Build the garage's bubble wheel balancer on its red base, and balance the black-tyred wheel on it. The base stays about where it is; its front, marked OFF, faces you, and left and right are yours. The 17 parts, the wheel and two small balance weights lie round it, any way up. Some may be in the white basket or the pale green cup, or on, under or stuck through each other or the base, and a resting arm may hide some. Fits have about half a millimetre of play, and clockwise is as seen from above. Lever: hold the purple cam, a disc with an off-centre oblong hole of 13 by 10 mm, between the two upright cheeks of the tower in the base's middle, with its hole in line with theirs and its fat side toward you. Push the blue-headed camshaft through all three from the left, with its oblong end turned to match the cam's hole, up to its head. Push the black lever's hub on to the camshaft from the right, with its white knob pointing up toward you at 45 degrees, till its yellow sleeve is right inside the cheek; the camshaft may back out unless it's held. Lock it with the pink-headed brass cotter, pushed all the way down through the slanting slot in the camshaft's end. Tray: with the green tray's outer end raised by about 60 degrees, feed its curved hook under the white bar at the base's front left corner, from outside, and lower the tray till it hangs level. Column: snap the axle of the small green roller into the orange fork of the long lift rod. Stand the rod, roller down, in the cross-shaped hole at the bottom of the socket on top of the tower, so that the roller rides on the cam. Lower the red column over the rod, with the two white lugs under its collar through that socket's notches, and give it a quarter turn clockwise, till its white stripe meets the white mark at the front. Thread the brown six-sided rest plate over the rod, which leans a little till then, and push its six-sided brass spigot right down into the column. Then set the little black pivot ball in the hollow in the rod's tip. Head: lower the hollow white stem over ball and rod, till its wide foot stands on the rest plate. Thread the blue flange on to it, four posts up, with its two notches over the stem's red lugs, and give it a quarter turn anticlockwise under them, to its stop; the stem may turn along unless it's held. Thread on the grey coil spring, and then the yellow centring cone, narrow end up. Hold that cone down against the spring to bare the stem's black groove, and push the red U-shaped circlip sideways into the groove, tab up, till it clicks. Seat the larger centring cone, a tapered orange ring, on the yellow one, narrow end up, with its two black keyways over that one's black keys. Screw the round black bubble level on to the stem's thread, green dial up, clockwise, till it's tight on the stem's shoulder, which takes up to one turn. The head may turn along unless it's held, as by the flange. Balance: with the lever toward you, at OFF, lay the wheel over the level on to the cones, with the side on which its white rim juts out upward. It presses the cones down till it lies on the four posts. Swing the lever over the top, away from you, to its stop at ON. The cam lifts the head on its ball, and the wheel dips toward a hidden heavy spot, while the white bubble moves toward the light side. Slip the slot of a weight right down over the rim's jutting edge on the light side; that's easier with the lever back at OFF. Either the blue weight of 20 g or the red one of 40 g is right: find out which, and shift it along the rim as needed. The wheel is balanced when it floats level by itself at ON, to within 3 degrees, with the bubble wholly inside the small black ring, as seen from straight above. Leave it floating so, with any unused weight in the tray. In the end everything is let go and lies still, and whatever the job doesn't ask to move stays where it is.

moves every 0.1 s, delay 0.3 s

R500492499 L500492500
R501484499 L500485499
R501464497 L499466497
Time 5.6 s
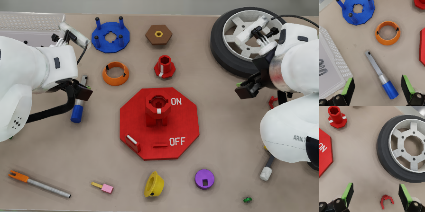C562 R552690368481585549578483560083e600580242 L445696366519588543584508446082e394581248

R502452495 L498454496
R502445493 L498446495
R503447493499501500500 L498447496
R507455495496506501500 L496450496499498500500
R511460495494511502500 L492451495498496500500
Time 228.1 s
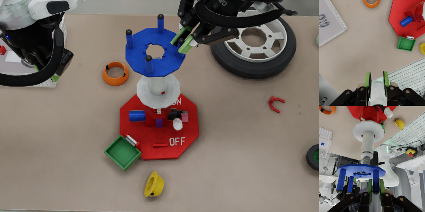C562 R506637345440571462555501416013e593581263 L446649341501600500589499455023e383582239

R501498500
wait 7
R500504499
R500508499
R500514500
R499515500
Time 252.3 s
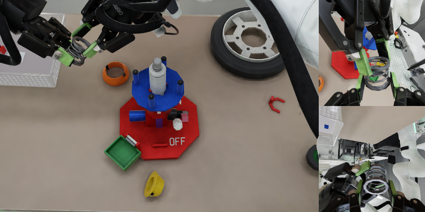C562 R456654360426548454551496414047e570599293 L455659357579542455486442420047e397585278

L500500500500500500511
L500500500500500500506
hold
hold
hold
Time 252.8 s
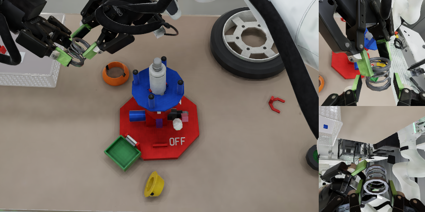C562 R456654360426548454551496414047e570599292 L455659357579542455486442420058e397586278

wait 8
L496497502
L492495504
L482490510
L476488513
R501495500501500498490 L480490511
R503490500503500496490 L487493507
R512474496507500489490 L496498503
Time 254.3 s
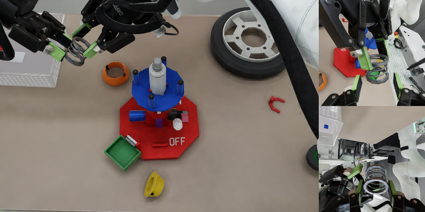C562 R456654360426548454551496414047e571598291 L449656361579542456486442420058e397586279

R519462493510500483490 L497499501
R532458488513500479490
R541466487513500478490
R550481485513500478490
R554489483513500479490
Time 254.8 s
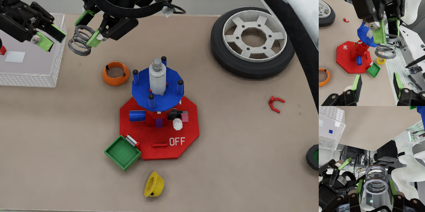C562 R466638357441573464550498414047e575592283 L446654362579542455485442420058e396587282

R553503482513500480490
R551513483513500480490
R535516489509501486490
R520513493506501492490
R509508499502500496490
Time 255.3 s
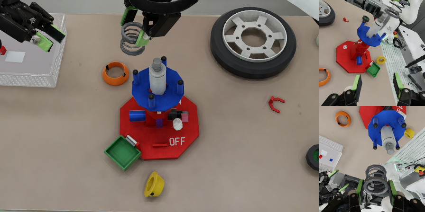C562 R490635349471594482550499414047e583584270 L446654362579542455486442420058e396587282

R504503500
hold
hold
hold
hold
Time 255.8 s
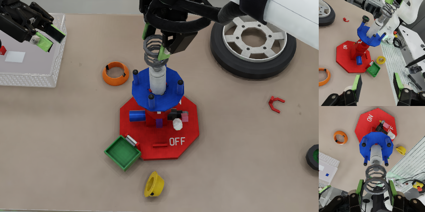C562 R495638348478597487550500413047e586582264 L446654362579542455486442420058e396587282

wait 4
R500504500
R500508500
R500514500
R500515500
R500512500
R500509499
R500508499
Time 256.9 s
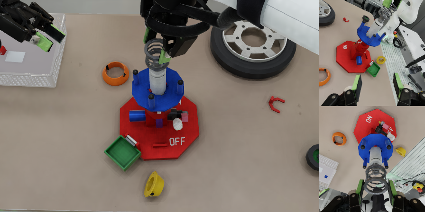C562 R495643348479597487550499413047e586582264 L446654362579542455486442420058e396587282

R500508499
R500507499
R500507499
R500505499
R500503499
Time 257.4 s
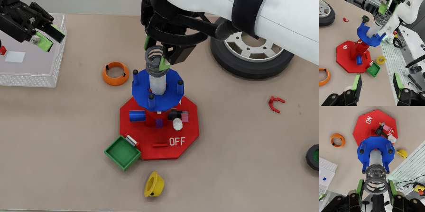C562 R495647348479597487550499413047e586582264 L446654362579542455486442420058e396587282

R500502499
R500502499
hold
hold
hold
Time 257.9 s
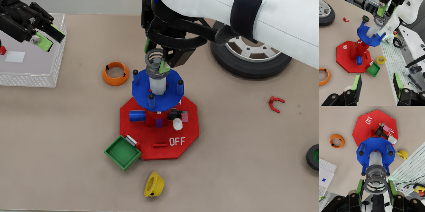C562 R495649348479597487550499413047e587582264 L446654362579542455486442420058e396587282

hold
hold
hold
hold
R500507500
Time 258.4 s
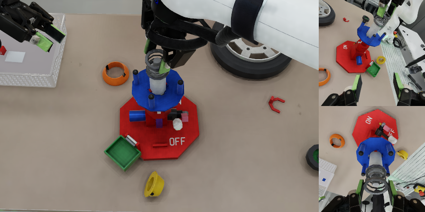C562 R495649347478597487550499413047e587582264 L446654362579542455486442420058e396587282

R500513500
R500524500
R500529500501501501490
R500529501
R500524500
R499512500
R499507500
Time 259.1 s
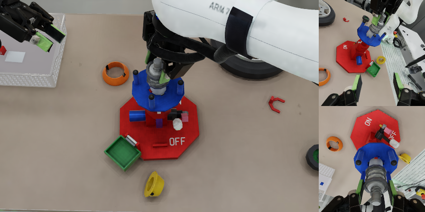C562 R496661347477597488549500413047e587582264 L446654362579542455486442420058e396587282

R499503501
hold
hold
hold
R499501500500500500516
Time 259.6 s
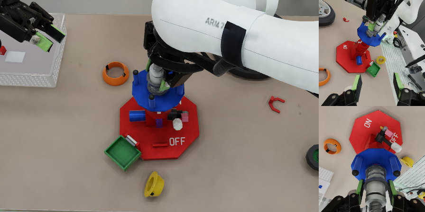C562 R496664347477597488549501413047e587582264 L446654362579542455486442420058e396587282

R499501500500500500516
R499501500500500500516
R500500500500500500512
hold
hold
hold
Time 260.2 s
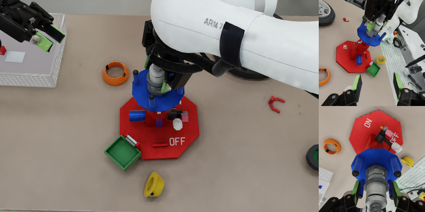C562 R495665348477597488549501413063e586582264 L446654362579542455486442420058e396587282

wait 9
R501495501
R502490501
R505477503
R508469505
R509464505500499499516
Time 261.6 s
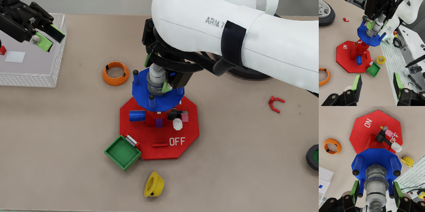C562 R496661348477597488549501413063e587582264 L446654362579542455485442420058e396587282

R508465503500498499516
R504471494502491499514
R502475486503484500506
R498484475505479500500
R496489471506476500500
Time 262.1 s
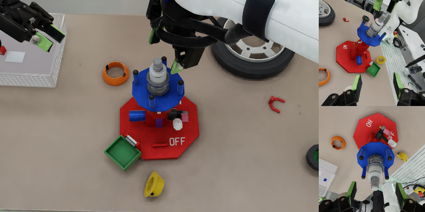C562 R499645348478597487555502416079e589581262 L446654362579542455485442420058e396587282

R496499468506475500500
R497504468506476501500
R497512470506476501500
R496515471506475501500
R496521474506475500500
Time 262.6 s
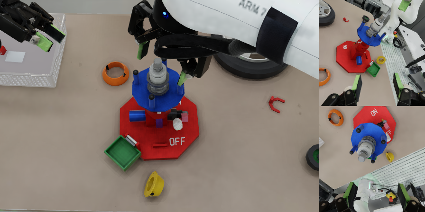C562 R497641332482598488585509448079e593580256 L446654362579542455485442420058e396587282

R497524477507475501500
R497528480507476501500
R498530482506476501500
R498531485506475501500
R498532487506475501500
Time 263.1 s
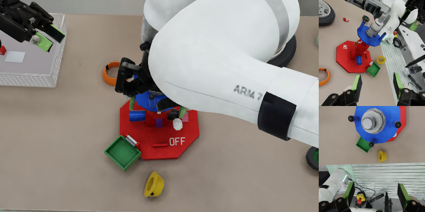C562 R495653317486599491599514500079e598580250 L446654362579542455485442420058e396587282

R498532488507475501500
R498533490507475501500
R498534492506476501500
R499534493506476501500
R498534495506475501500
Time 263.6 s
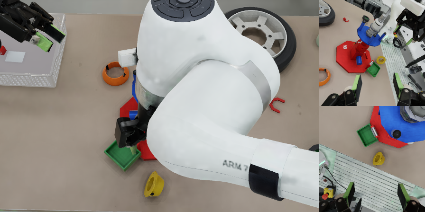C562 R494668310488599496589513543079e599580248 L446654362579542455485442420058e396587282

R498535495506475501500
R498536497506475501500
R498536497506475502500
R498534498506476502500
R499532499506477501500
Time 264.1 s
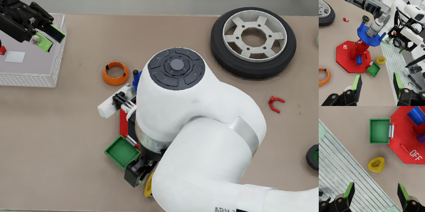C562 R494688306488599501555506583079e597580250 L446654362579542455485442420058e396587282

R499523500504484500500
R498515500502490501500
R498505501501495501500
R500502500
hold
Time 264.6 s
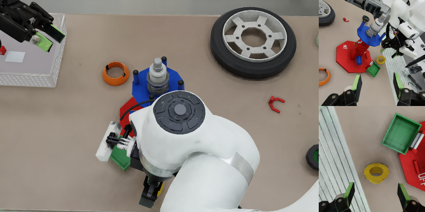C562 R493700305486599503527501596079e593580252 L446654362579542455485442420058e396587282

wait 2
R498504501
R498507501
R497514501
R496518501
R496518501
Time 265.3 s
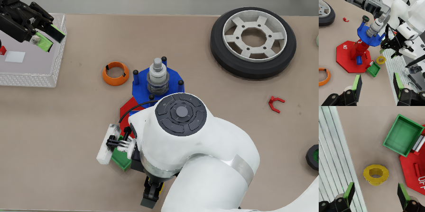C562 R493703305485599503526501596079e591580253 L446654362579542455485442420058e396587282

R497516501
R497513501
R497513500
R498510500
R498506500
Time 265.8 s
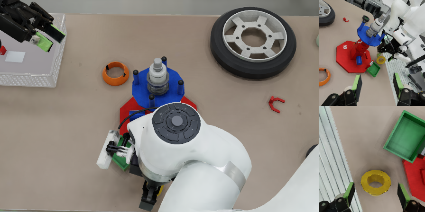C562 R492711306485599503527501596079e586581256 L446654362579542455485442420058e396587282

R499502500500500501460
R499501500500500500460
R500501500500500500460
R499501501500500500460
R499501501500500500460
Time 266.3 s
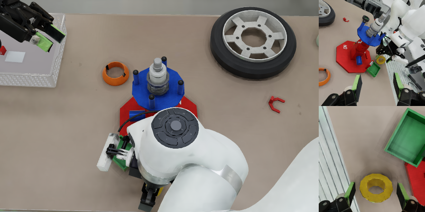C562 R492713306485599503527501596065e584581257 L446654362579542455485442420058e396587282

R499501501500500500460
R499501501500500500460
hold
hold
hold
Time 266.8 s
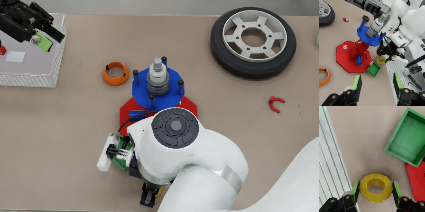C562 R491713306485599504527501596061e585581257 L446654362579542455485442420058e396587281

R501496500 L501499501500499502506
R501491500 L501498501499499504506
R497479501502497498490 L503496501498498510500
R493469501504494496490 L504495503497497515500
R484468506509490491490 L505493504498496516500
R478472511512486488490 L504494503497497515500
R474476518514485486490 L502497502497498511500
R475476523514484486490 L502498503499499507500
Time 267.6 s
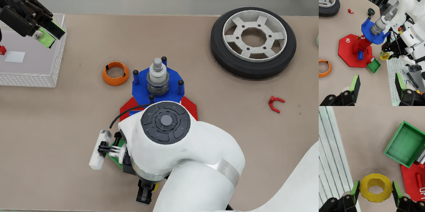C562 R487702308492599511514490599061e584582256 L447651363571556457503437422064e397586279

R477475527515484486490 L500500502500499503500
R477475527515484487490
R477475528514484487490
R478475528514483486490
R478475529515484486490
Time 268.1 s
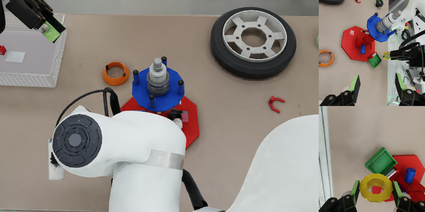C562 R475692319508594534481468593061e574585259 L448650364567562458510437423064e397585277

R479475528515484487490
R480475530515484487490
R480473531515483487490
R480474530515483487490
R481474530514484487490
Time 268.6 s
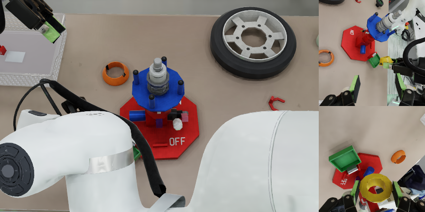C562 R463679336515576563440456567061e563590263 L448651364566562458510437423064e397585277

R483473531515484487490
R484472532515483487490
R489473529514483488490
R493472529513484489490
R498478520510489492490
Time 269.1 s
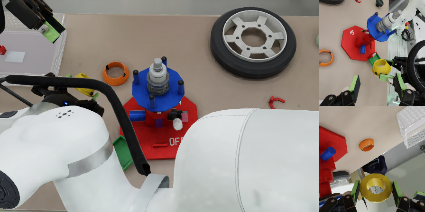C562 R454668352507554584413462532061e558593265 L448651364566562458510437423064e397585277

R501485512507493496490
R501491503503497498490
R502493501
R502495500
R501495500
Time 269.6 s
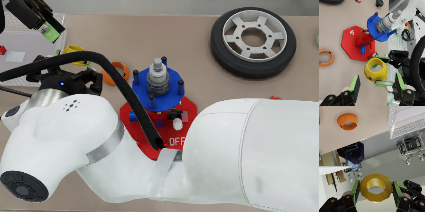C562 R452661360499543590406470514061e559592266 L448651364566562458510437423064e397585277

R501495500
R501495500
R501496500
hold
hold
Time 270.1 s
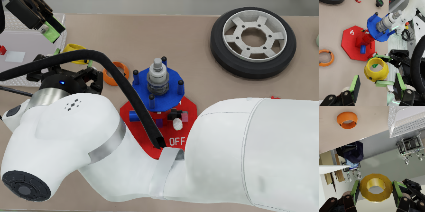C562 R452660360499543590406470514061e559592265 L448650364566562458510437423064e397585277

hold
L502502499
L505505497
L509509494
L511511492501499499500
L511511492
L510510493
L507506496
